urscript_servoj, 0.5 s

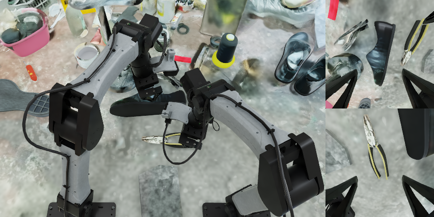R joints 26 84 60 -58 -7 -49, 235 -93 95, 6 16 -99, 97 -26 1, 98. L joints -26 116 110 -78 6 47, 366 37 151, 6 -15 -99, -96 -29 -1, 98. Camera -118 -1 881, 48 -1 -88, 0 -100 1
servoj([0.4576, 1.4729, 1.0450, -1.0191, -0.1164, -0.8480]) # right
rq_move(0) # right
servoj([-0.4479, 2.0255, 1.9259, -1.3564, 0.1061, 0.8232]) # left
rq_move(0) # left

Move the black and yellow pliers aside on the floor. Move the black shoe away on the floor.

servoj([0.5456, 1.6132, 1.1281, -1.0341, -0.0832, -0.9626]) # right
servoj([-0.5006, 2.1893, 2.1235, -1.4228, 0.1357, 0.9971]) # left
